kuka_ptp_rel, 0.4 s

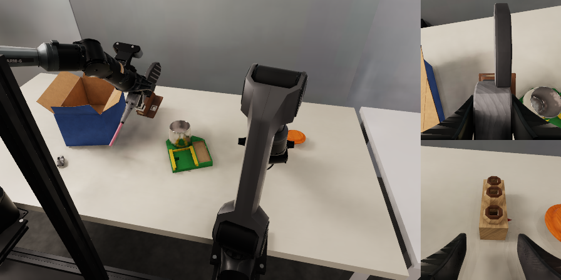R joints -11 113 -34 -24 -43 9, 417 -326 42, 85 9 -52, 10 -99 0, 57. L joints -35 97 -75 32 40 -49, 382 55 196, 67 -12 -73, -19 -98 -1, 34. Camera -316 -294 630, 75 15 -64, 20 -98 1

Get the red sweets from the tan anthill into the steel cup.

R: PTP_REL {A1 0.67, A2 3.31, A3 -3.71, A4 0.95, A5 0.27, A6 -0.07}
R: GRIP(56.7)
L: GRIP(0.0)
